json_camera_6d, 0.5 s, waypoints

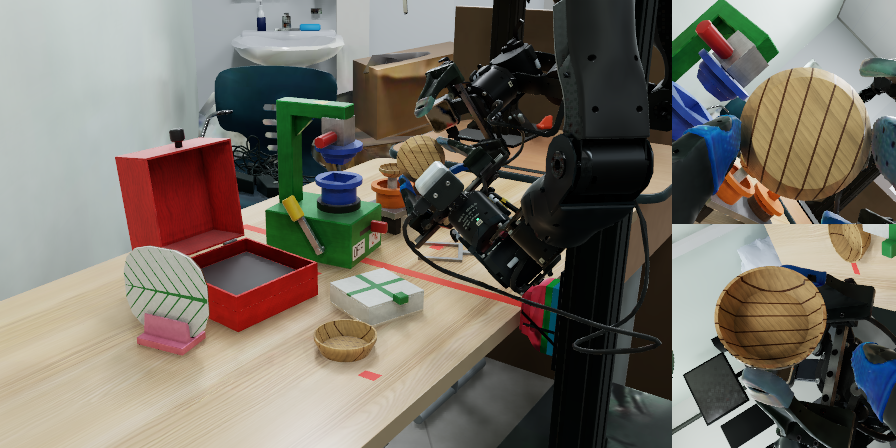R 139 -112 1044, -66 60 -45, 53 80 29, 85. L 116 -83 1020, -51 -64 58, 68 -71 -19, 64. Camera 470, -1 -94 -34
{"right": {"position": [0.139, -0.112, 1.044], "rotation": [-0.531, 0.047, 0.846, 0.529, 0.798, 0.288], "gripper": 0.085}, "left": {"position": [0.116, -0.083, 1.020], "rotation": [-0.533, -0.290, -0.795, 0.675, -0.712, -0.193], "gripper": 0.064}}

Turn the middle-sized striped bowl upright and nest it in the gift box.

{"right": {"position": [0.112, -0.088, 1.028], "rotation": [-0.572, 0.028, 0.820, 0.524, 0.781, 0.339], "gripper": 0.085}, "left": {"position": [0.115, -0.084, 1.019], "rotation": [-0.530, -0.287, -0.798, 0.676, -0.711, -0.192], "gripper": 0.057}}
